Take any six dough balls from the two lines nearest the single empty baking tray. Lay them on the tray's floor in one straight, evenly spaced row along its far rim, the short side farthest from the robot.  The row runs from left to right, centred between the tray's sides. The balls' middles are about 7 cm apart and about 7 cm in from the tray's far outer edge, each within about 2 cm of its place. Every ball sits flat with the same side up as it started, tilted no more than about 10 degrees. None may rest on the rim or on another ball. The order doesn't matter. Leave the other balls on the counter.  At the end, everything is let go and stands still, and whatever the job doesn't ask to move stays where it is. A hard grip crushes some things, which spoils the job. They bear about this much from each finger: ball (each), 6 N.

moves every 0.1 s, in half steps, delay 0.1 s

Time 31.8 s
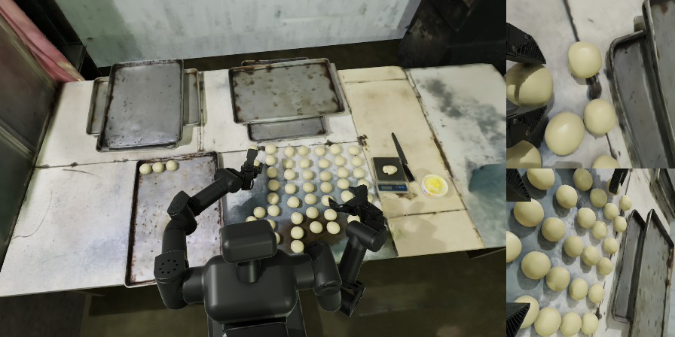C562 R591806382462557573589500546108e571797269 L496832438519568571596501473053e425767336

L462440506
L456464506
L468486502
L490492502
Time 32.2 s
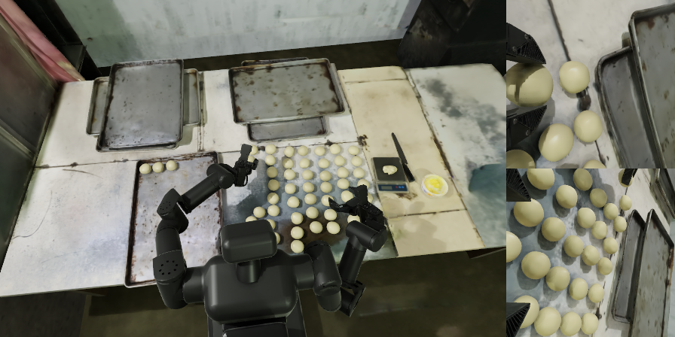C562 R591806382462557573589500546108e571797269 L490823438519568571596501473053e418764336

L506494500
L504496500
L502496500
L502496502
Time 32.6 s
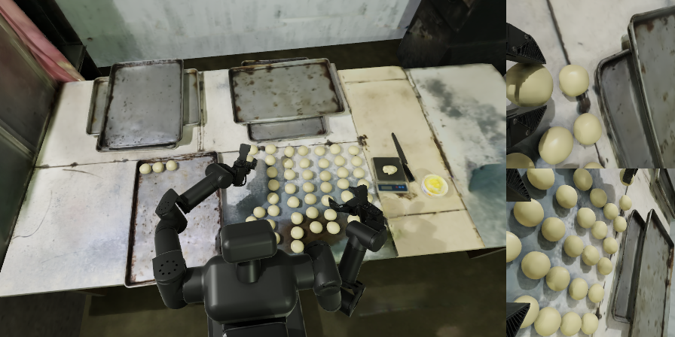C562 R591806382462557573589500546108e571797269 L488823438519568571596501473053e417764336

L502496502
hold
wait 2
L472500501500494500500
L446500501500488500500
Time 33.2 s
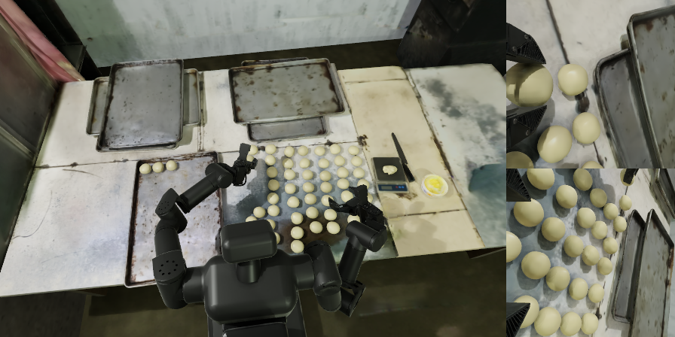C562 R591806382462557573589500546108e571797269 L488822438519567571597500474053e416763336

L408502501500476500500
L390504499500468500500
L388504498500464498500
L396504499500462498500
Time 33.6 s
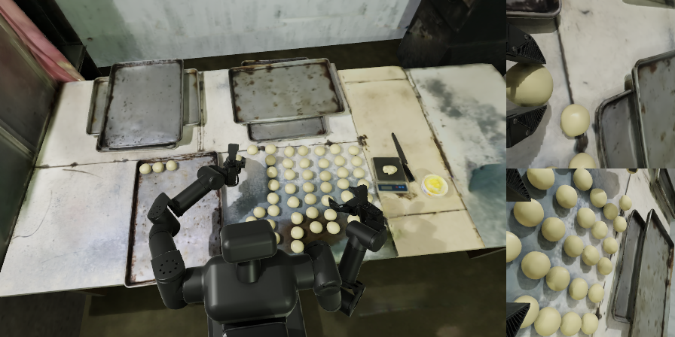C562 R591806382462557573589500546108e571797269 L472822439508567574599501489053e410765333

L404504497500462500500
L410504498500462500500
L412502498500462498500
L410504500498462498500
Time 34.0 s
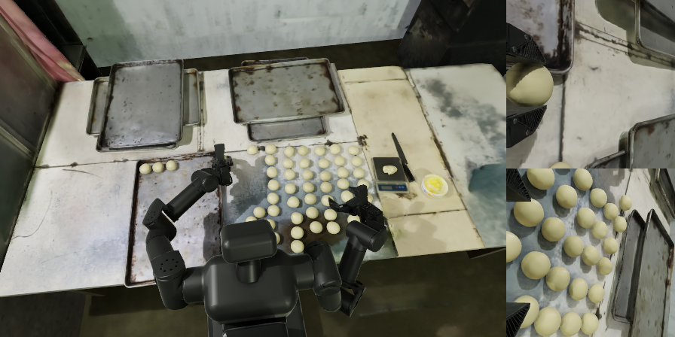C562 R591806382462557573589500546108e571797269 L450822439485567573598500520053e405768329

L406506499498460500500
L406504499500460500500
L408504497500462500500
L404504499500462500500
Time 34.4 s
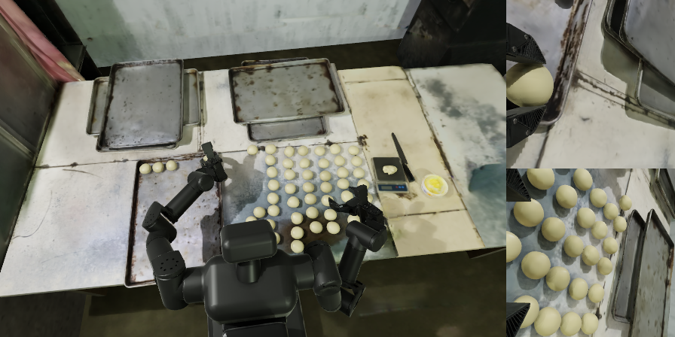C562 R591806382462557573589500546108e571797269 L431822439466567566589500546053e405770327

L392506499500462500500
L384508498500462500500
L386526498498468500500
L392540499498476500500
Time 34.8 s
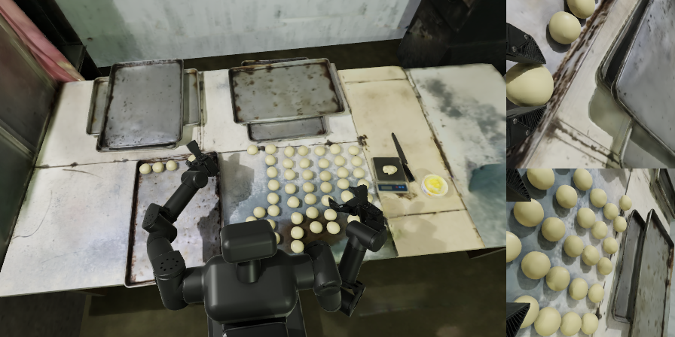C562 R591806382462557573589500546108e571797269 L413823439451567556576500565053e405770327

L432546501500488500500
L466548498
L492542496
L498534496
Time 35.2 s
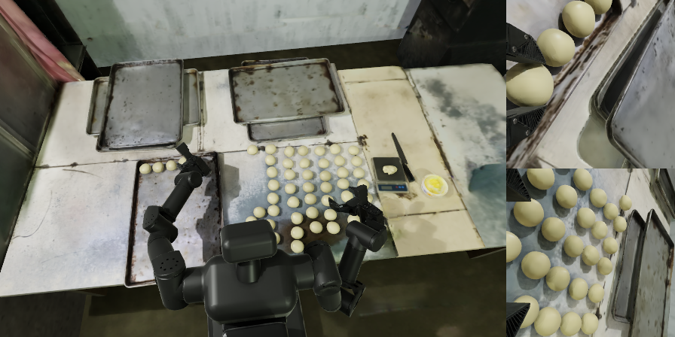C562 R591806382462557573589500546108e571797269 L397831440446567551568499573053e406770327

L500518498500500500513
L500508498500500500513
L500506498498500502510
L500504498
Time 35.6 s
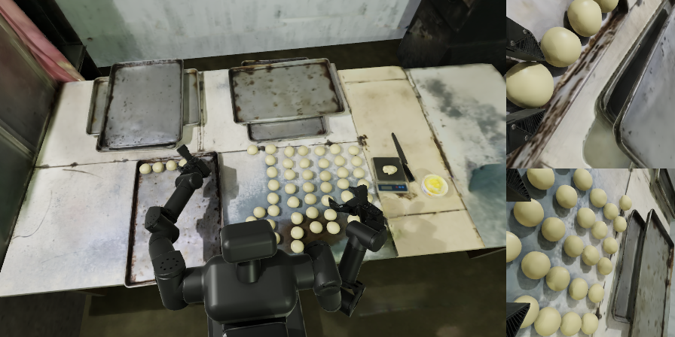C562 R591806382462557573589500546108e571797269 L397834439446567551568499573063e407771327

hold
hold
hold
L500484498
L502464498
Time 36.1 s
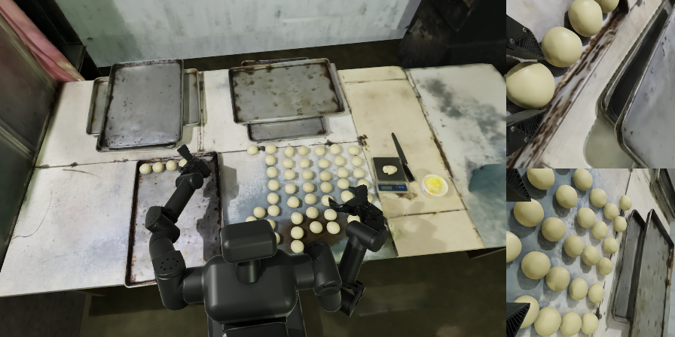C562 R591806382462557573589500546108e571797269 L397835439446567551568500573064e408771328

L526444491502504498500
L549434480502506498500
L594456463500516498505
L623478448498524498505
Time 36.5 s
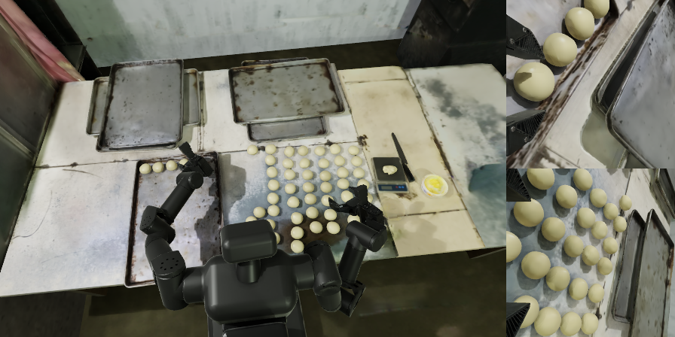C562 R591806382462557573589500546108e571797269 L404823436447567552570500571065e403771325

L639498439498532498500
L637504437498536498500
L635506435496538498500
L635504437496540498500
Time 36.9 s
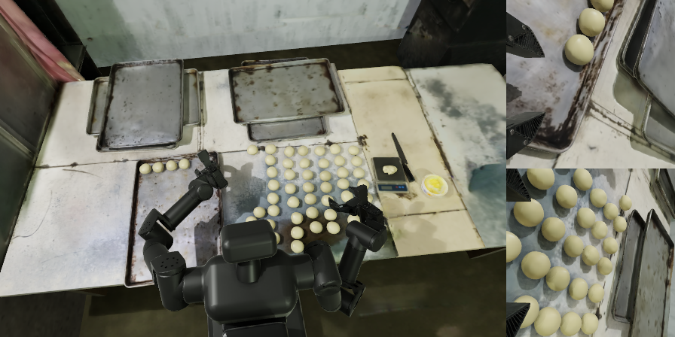C562 R591806382462557573589500546108e571797269 L431822425460568562584500554069e401775320

L635504439498542498500
L633506439498542500500
L631504436496542500500
L635502439496544498500
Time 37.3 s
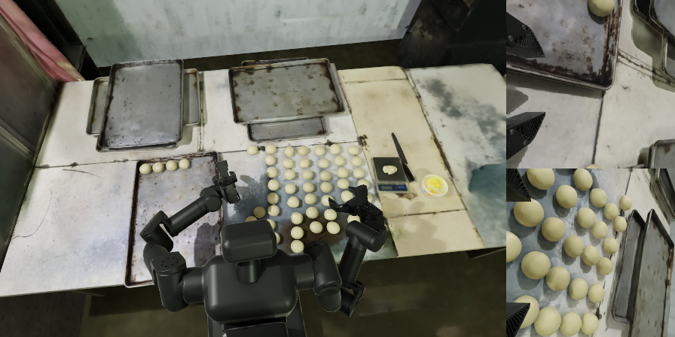C562 R591806382462557573589500546108e571797269 L457822413480569569596501528069e402777318

L637502439496544498500
L637500437498542500500
L641498437498538500500
L639500437498536500500
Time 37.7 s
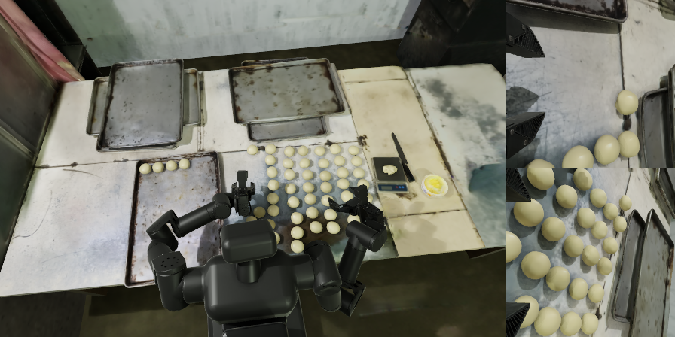C562 R591806382462557573589500546108e571797269 L485823400501571570600500498069e407779320

L633498441498532500500
L627500442498528500500
L598500457498518500500
L572502468500512500500
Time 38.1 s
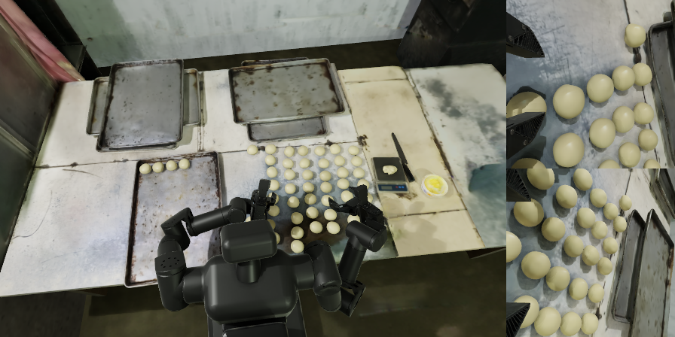C562 R591806382462557573589500546108e571797269 L511822388516572568597500477069e418780324

L533502488
L512502495
hold
hold
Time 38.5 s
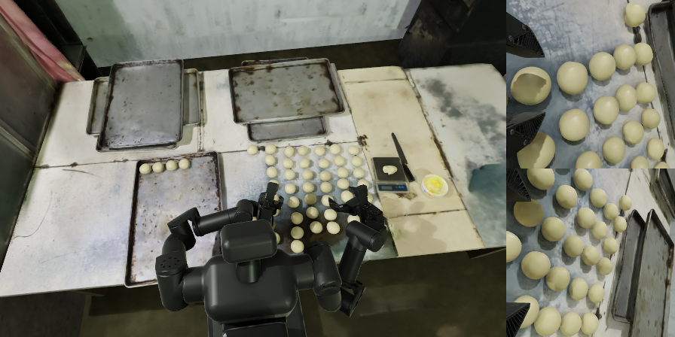C562 R591806382462557573589500546108e571797269 L517822385518572567597500474069e424781324

hold
L503524512
L509546522
L505556518
L504554510
L500542502
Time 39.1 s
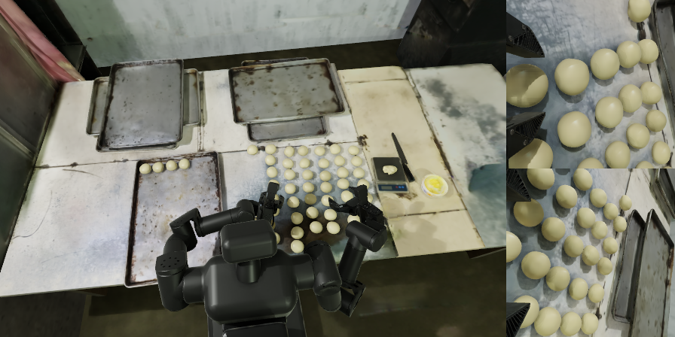C562 R591806382462557573589500546108e571797269 L518830389518571568596500474069e425782324

L500532498
L500516498498500500482
L500508498498500500482e500494506
L502502500500500500486
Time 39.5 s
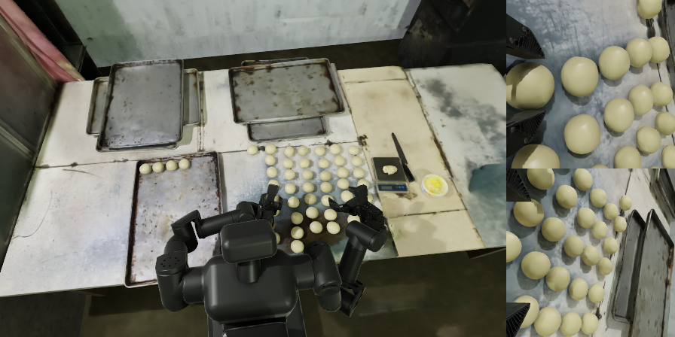C562 R591806382462557573589500546108e571797269 L518835389518572567596500474061e426783323

L500502502500500500495
L498486500
L498470500
L490444507
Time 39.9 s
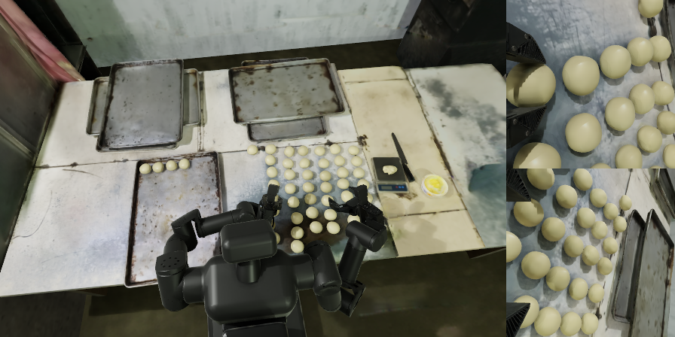C562 R591806382462557573589500546108e571797269 L519834389518573566596500474054e425782324

L481426515
L467440526
L459464528
L469488518e471480511
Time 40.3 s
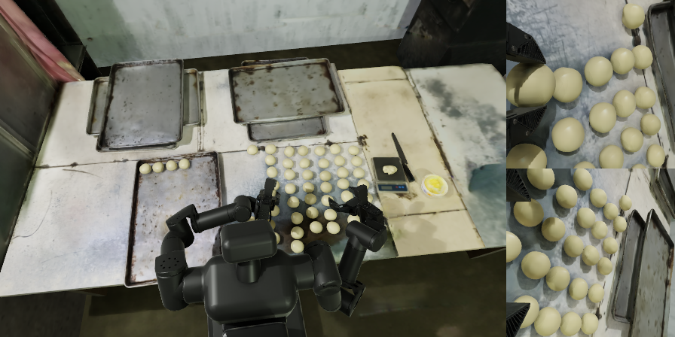C562 R591806382462557573589500546108e571797269 L514824391518573566596500473054e422778327

L490492507e488486509
L504494500
hold
hold
